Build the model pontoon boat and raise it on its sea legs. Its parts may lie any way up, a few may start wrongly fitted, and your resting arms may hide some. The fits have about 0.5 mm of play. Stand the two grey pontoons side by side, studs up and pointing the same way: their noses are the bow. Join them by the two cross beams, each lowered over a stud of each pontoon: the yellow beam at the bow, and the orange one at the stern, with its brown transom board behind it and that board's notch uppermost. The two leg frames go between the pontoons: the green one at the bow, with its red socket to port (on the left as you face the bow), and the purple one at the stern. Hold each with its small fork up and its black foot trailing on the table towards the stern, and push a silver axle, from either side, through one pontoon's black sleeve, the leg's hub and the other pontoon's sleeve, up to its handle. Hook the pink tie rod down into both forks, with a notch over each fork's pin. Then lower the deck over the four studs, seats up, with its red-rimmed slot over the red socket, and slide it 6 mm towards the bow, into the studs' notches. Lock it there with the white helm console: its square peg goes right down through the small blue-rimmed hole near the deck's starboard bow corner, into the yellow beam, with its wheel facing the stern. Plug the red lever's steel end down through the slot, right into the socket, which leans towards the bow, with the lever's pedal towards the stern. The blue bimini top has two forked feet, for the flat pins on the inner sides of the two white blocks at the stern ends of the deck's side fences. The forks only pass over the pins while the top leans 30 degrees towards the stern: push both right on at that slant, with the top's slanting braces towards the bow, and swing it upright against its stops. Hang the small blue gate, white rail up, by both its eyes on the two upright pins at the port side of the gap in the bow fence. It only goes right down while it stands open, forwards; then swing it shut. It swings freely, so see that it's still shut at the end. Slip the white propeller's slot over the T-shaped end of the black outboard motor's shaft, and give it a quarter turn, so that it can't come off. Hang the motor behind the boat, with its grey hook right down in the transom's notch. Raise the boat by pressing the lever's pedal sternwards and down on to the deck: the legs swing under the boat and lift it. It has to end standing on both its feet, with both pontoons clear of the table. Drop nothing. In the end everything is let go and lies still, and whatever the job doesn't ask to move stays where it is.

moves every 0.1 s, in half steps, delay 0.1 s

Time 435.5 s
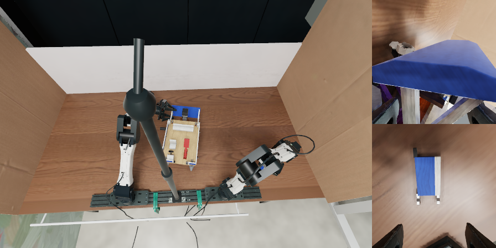C558 R608735323501600497579498439056 L483726408595531495531411532062

R486508495
R486508495
R486508495
R486508495
R490504498
R494502500
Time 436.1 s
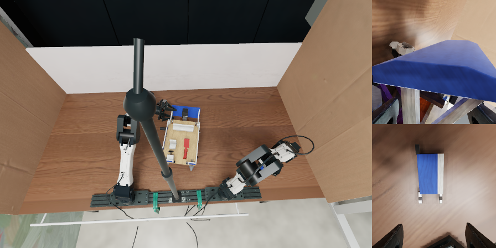C558 R607736323499600497579499439056 L483726408595532495531411532062

hold
hold
L506474502512504497500
L512448505522508495500
L512440505536512494500
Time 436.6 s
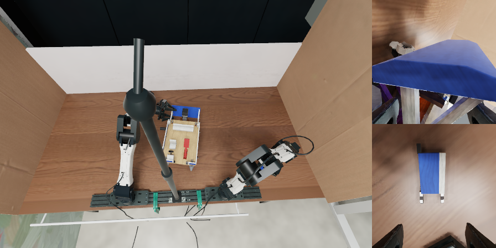C558 R607736323498600497579499439056 L483726408595532494532411532062

L512436507550514494500
L506448498552516495500
L504460490550516494500
L502466492552516495500
